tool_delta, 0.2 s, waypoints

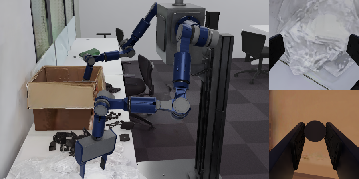R -349 781 1816, -29 95 -12, -9 10 99, 26. L -169 740 1083, -17 96 21, 78 1 62, 86. Base. Camera 867, 0 34 94, 100 0 0

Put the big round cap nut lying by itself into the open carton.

R501499499500500500489 L500500500
